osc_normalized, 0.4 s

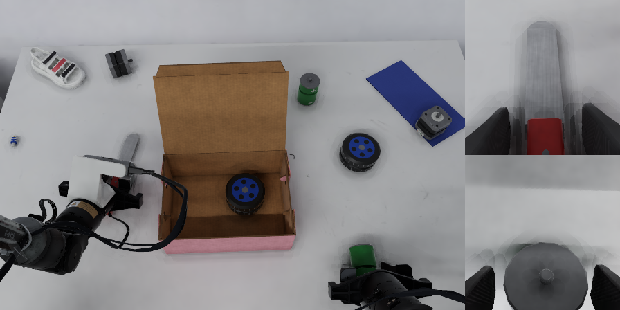R 176 -199 22, 57 1 -82, -3 100 -1, 56. L 350 233 15, 81 -15 -57, -17 -98 1, 43. Camera 5 1 706, 49 2 -87, 1 -100 -2

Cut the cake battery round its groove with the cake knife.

[0.000, 0.002, 0.002, 0.000, 0.000, 0.000, -0.28, 0.000, -0.005, 0.001, 0.000, 0.000, 0.000, 0.05]
